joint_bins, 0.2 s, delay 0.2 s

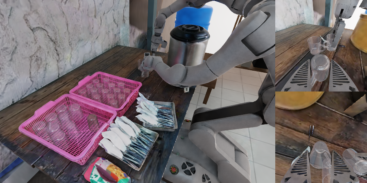R joints 52 -36 -153 -53 -73 43 -26, 581 -427 71, 13 4 -99, -31 95 0, 81. L joints 15 2 54 -66 -17 30 -20, 581 -270 68, 37 -74 -57, -89 -45 0, 69. Camera 150 787 681, 35 -72 -60, -90 -43 0

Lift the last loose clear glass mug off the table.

128 128 128 128 128 128 128 158 128 128 128 128 128 128 128 133
